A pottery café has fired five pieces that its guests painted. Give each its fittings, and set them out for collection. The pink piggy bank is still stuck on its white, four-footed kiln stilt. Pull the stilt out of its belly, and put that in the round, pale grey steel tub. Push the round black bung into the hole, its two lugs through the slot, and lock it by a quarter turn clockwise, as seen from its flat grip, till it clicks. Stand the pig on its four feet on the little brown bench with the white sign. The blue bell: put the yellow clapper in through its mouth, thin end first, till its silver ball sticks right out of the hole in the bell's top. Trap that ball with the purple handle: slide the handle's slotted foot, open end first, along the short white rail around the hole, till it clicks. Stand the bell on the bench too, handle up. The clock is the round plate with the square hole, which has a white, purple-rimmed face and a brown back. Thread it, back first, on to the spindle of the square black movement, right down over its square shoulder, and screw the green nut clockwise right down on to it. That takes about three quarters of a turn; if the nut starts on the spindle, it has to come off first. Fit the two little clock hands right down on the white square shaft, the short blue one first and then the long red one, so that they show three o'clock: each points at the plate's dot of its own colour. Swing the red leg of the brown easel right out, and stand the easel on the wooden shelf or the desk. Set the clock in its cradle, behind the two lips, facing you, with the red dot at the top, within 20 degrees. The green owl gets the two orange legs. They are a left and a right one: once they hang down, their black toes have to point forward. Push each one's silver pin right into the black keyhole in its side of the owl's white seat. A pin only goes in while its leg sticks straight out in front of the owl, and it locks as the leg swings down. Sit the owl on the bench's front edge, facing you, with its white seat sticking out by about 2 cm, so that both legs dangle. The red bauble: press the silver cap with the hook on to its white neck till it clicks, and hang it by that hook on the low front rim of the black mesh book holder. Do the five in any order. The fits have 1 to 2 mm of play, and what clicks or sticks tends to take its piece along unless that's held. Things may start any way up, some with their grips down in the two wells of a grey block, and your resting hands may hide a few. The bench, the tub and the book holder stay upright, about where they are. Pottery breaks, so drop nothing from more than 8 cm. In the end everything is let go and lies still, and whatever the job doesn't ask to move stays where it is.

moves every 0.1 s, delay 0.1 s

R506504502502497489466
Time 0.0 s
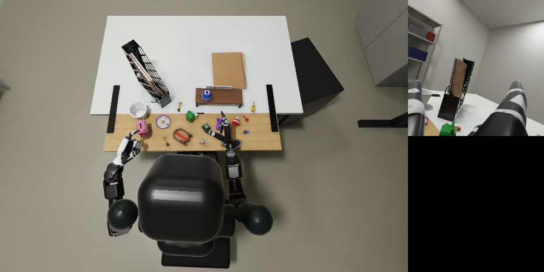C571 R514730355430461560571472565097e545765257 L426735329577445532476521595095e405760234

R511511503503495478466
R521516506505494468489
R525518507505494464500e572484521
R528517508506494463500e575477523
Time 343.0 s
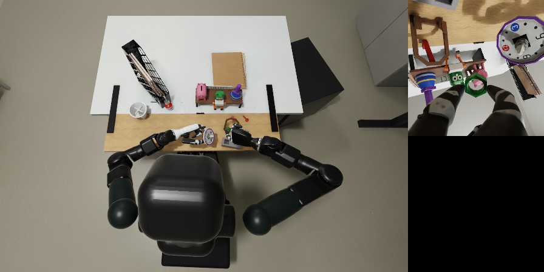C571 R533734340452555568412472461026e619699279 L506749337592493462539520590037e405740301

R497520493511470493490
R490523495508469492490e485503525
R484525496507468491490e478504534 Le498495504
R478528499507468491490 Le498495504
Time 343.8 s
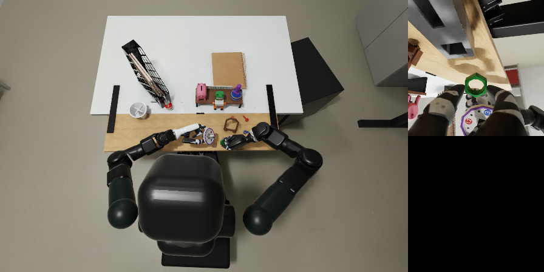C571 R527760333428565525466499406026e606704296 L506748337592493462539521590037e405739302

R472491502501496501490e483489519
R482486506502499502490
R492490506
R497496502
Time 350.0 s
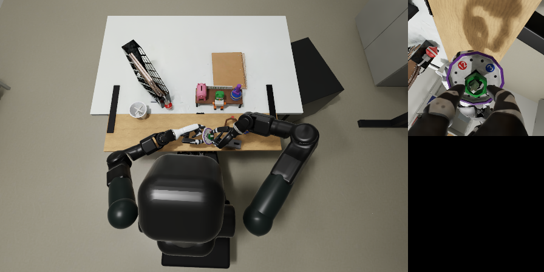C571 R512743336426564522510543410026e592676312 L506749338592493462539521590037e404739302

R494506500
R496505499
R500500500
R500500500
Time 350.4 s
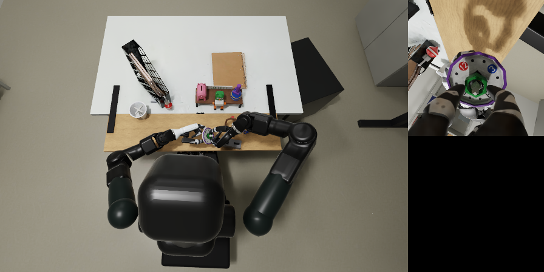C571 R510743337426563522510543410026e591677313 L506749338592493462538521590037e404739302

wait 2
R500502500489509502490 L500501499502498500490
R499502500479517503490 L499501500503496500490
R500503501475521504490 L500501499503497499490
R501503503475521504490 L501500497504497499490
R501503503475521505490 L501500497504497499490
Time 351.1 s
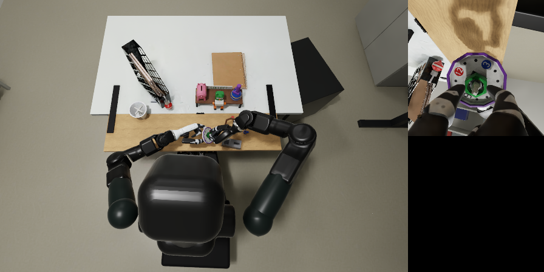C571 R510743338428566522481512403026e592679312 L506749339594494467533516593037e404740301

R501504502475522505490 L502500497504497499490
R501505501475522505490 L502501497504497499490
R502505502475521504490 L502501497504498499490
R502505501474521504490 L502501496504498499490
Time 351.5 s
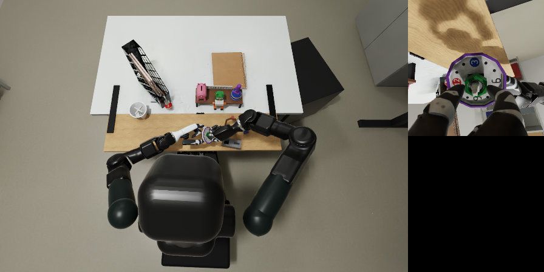C571 R510743338429567520456480413026e594684311 L506749339596495471529511595037e404742299

R502505501475522504490 L502501497504497499490
R502505498475521505490 L502501496503498499490
R503506496474520505490e507505495 L502501495503498499490e499502497
R504506498474521504490e506503495 L502500495504498499490
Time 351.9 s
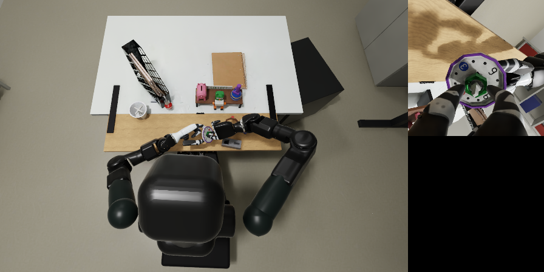C571 R510743339429568518436448443026e596688309 L506749339597495476524505597037e404743297

R503504500476520503490 L502500495504498499490
R503504500476521504490 L501499496504498499490
R503506499475521504490 L502500496504498499490
R504506498475521504490e509505492 L502500495504498499490
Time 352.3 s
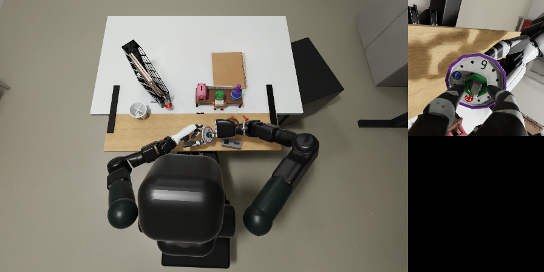C571 R510744339428568514430429487026e599690307 L505749339598496480520499598037e404744296

R504505499475521504490e509504492 L502499495504498499490
R504504499475521503490 L503499495504498499490
R503505497475521504490 L503500495504498499490
R503505496475521504490 L503500495504498499490
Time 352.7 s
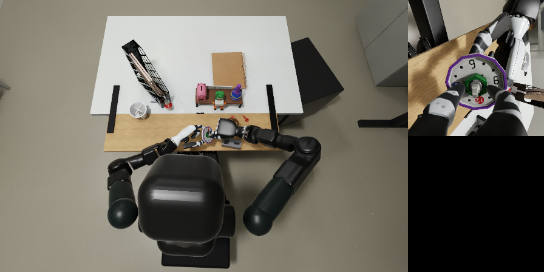C571 R510744339427567512439428534026e602692304 L505749339599496485515493599037e404746294

R503505496474521504490 L503500495504498499490
R503505496475520504490 L503499495504498498490
R503505495475520504490 L502499495504498498490
R502505495475521504490 L502499495504497499490
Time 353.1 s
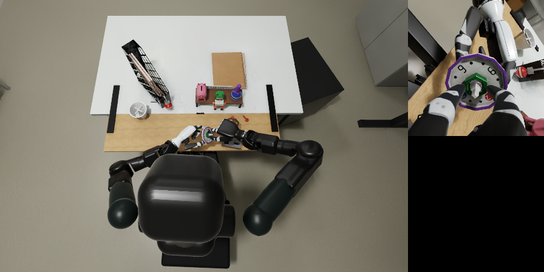C571 R510745339425565510465447577026e604695301 L505749339599495490510486599037e405748292

R500504495475521505490 L502499496504497499490
R499504494475520505490 L502500497504498499490
R498504494475519504490 L502500497504498499490
R499504495475520504490 L501500498504497499490
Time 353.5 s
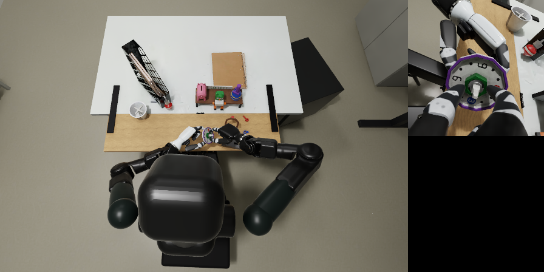C571 R510745338423563510495478597026e605697300 L506749338600495493506481598037e406750290

R500500500500500500490 L500500500500500500490
R500500500500500500490 L500500500500500500490
R502501501494506501490 L499498501
R501502499497503501490 L500499500
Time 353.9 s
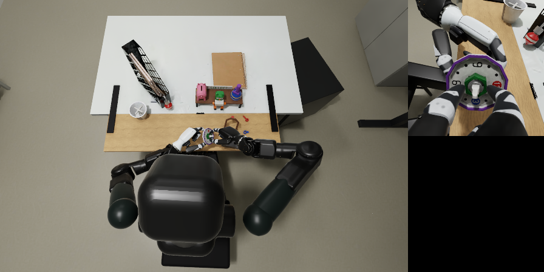C571 R510746337422562510502486599027e604695301 L506750338600495494505481598037e406750289

hold
Re502506497
R501502500499501500522
R501502500499501500522e500499501
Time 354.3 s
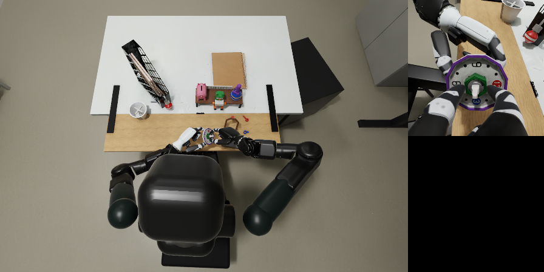C571 R510746337422562511503487599027e604696301 L506750338600495494505481598037e406750289

R500501500499500500515e499497501
R500499501500500500505
R500499501
R500500500
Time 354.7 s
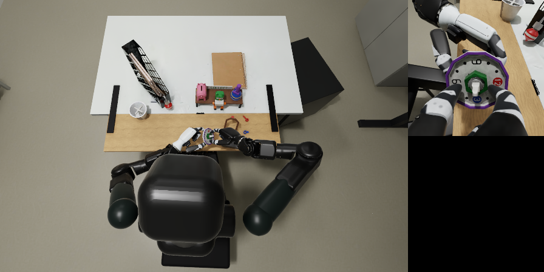C571 R511747337422562511504488599033e605696300 L506750338600495494505480598037e406750289

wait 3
R512491498
R524482496
R527481498
R533487505e517467485
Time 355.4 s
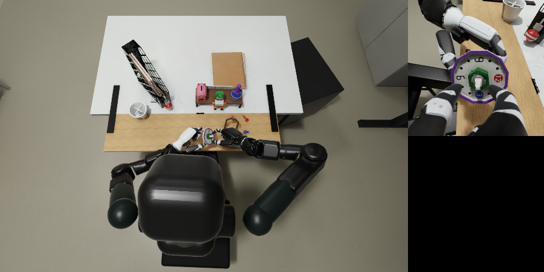C571 R516743335422562509504489599033e608691297 L506750338600495494505480598037e406750289

R538493509501501498500e516468483
R541490515502502497500
R531490515503502498500
R531500511501502497500
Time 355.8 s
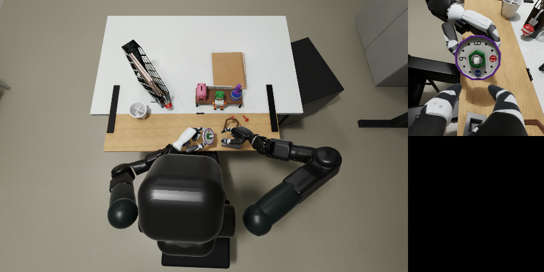C571 R528740337423563509503490599033e614683291 L506750338600495494505480598037e406750289

R535506510500500496500
R539508511500500496500
R529505510500502497500
R528508509500501496500
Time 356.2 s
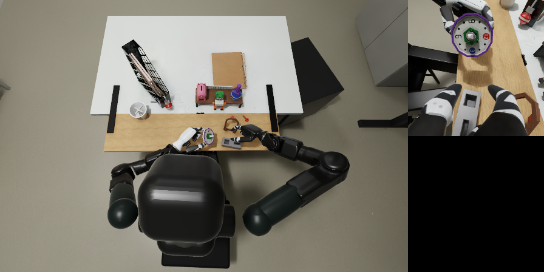C571 R540743340425566508502491600033e617681286 L506750338600495494505480598037e406750289

R530512509499499496500
R536515512499499495500
R525511508499500496500
R522516509498499494500
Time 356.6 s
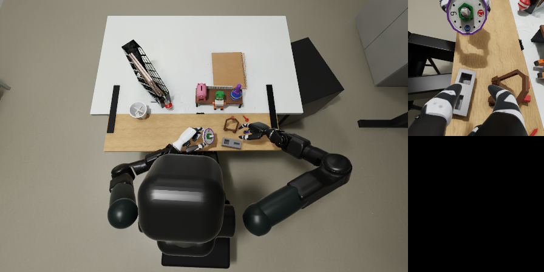C571 R549746343428569505500492600033e618681285 L506750338600495494505480598037e406750289

R523521510498497493500
R527525514498497492500
R521529514496496491500 Le502503496
R516530513496496491500 Le502504495
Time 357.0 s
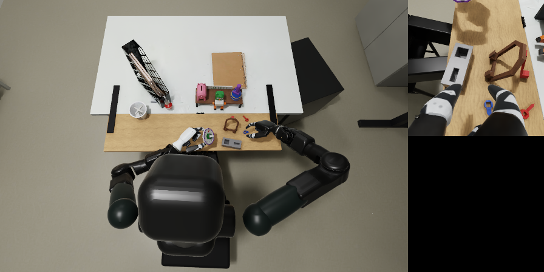C571 R560754347435576501496495600033e617682286 L506750338600495494505480598037e406750289

R509526511497496492500
R503518506498497495500
R500516505498497496500e493514508
R500517504498497495500e493515507
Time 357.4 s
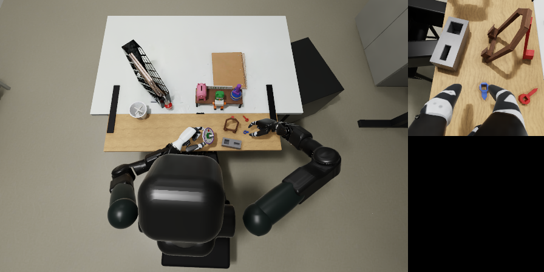C571 R564762351444582495491500600033e613686292 L506749338600495494505480598037e407751288

R500518503497499496500
R499516501497499497500
R499512502498498497500
R499509501499498498500
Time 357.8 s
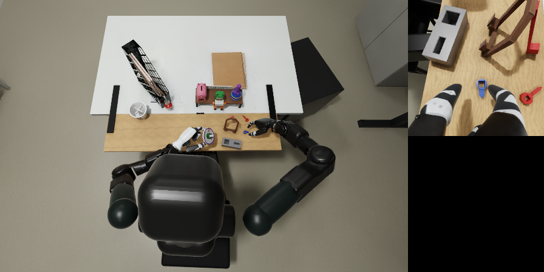C571 R564766352447584492490503599033e611689294 L506750338600495494505480598037e407751288

R498508501499499498500
R497508501
R497508501499499498500
R497509501499499497500
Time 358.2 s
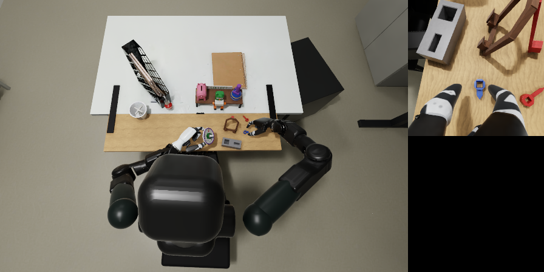C571 R564768353448585491489504599033e609690296 L506750338600495494505480598037e407751288

R498507500e498507501
R499503500e500506499
R501503498
R502504498
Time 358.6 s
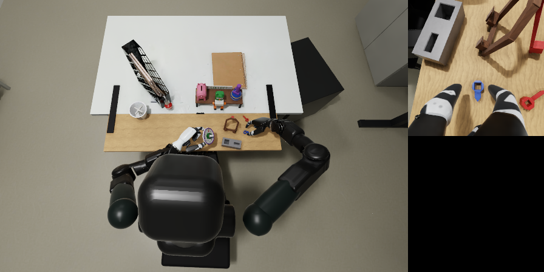C571 R563770354450586490488505599033e608692297 L506750338600495494505480598037e407751288

R501502499
R501502499
hold
hold
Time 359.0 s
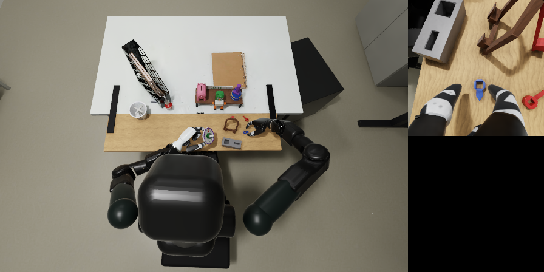C571 R563771353450586490489505599033e608692297 L506750338600495494505480598037e407751288

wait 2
R498506500
R496510500
R494512500501499500500
R494510500
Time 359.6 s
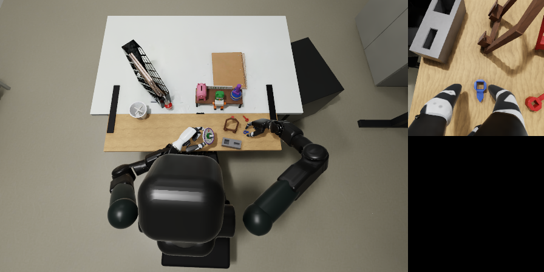C571 R563773353451587490488505599033e608694297 L506749338600495494505480598037e407751288

R496506500
R497506500
R497507500
R496508499
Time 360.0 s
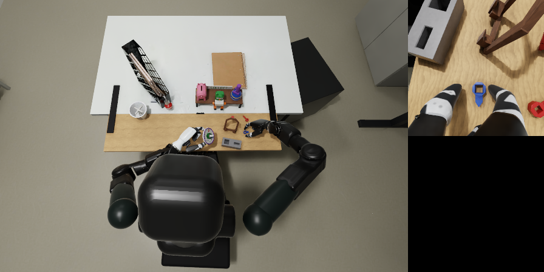C571 R562776353451587490488505599033e607695298 L506749338600495494505480598037e407751288

R497507499
R498505500
R498503501e500507498
R499501501e501506498
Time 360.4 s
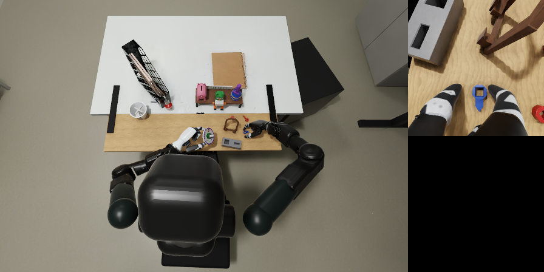C571 R561777353451587490488504599033e606697298 L506749338600495494505480598037e407751288

R500503498
R501503497
R501502499
hold
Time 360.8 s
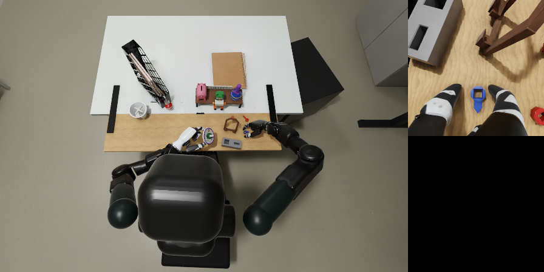C571 R561778353451586490488504599033e607698298 L506749338600495494505480598037e407751288

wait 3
R499498501
R498495502
R498496502500500501461
R499498502500500501461
R499498501500500501491
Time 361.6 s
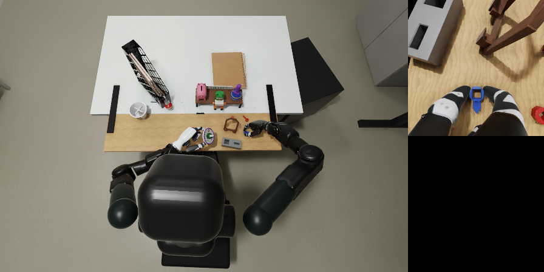C571 R561778353451587490488505599015e607698298 L506749338600495494505480598037e407751288

R499498501500500500491
R499498501500500501491
R499498501
hold
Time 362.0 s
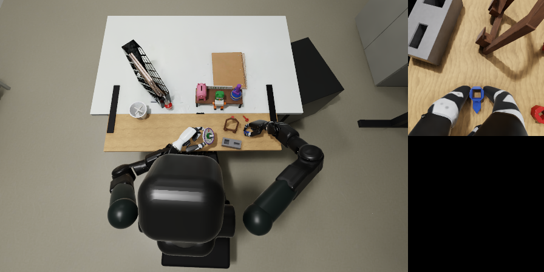C571 R561778353451586490488505599015e607698298 L506749338600495494505480598037e407751288

hold
hold
R499479498 L490483510506495491490
R498459495 L481465520512489481490
R487449486504497502491 L475456527515485476490
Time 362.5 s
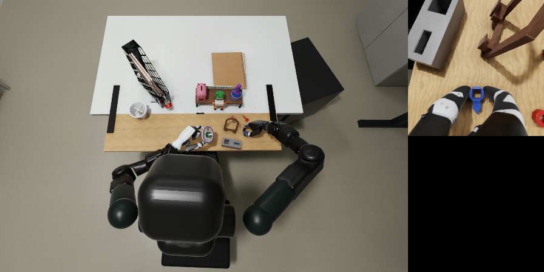C571 R559774352450586488487507599015e607696297 L504744340599486497499474596037e408752287

R480449477508496504491 L475456527515485475490
R470452472508494506491 L479459524513487477490
R468454473507494506491 L483463521512489480490
R464452479507494507491 L489473515509492486490
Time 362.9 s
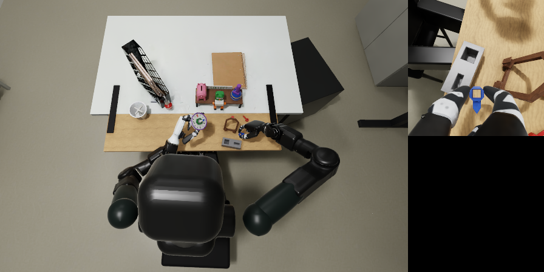C571 R548757343446583490480499598015e613686292 L495727350588453509470461587037e414755286

R462451482507493508491e504489494 L494480512506494490490
R459451488508493508491e499491502 L498489506503497495490
R457455488506492507491 L500495502
R455455494506492507491
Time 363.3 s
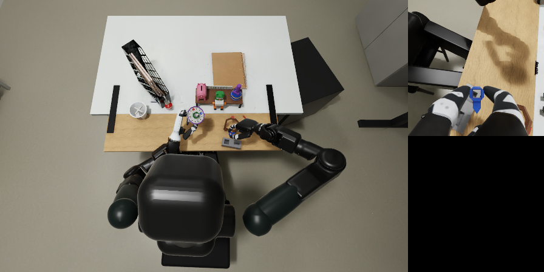C571 R531737336437577492472487595015e613681292 L493721354581442512459460582037e420755287

R453450501508491508491
R453451508508491507490 Le495496506
R454452512508492507490 Le495495506
R455455516507492507490
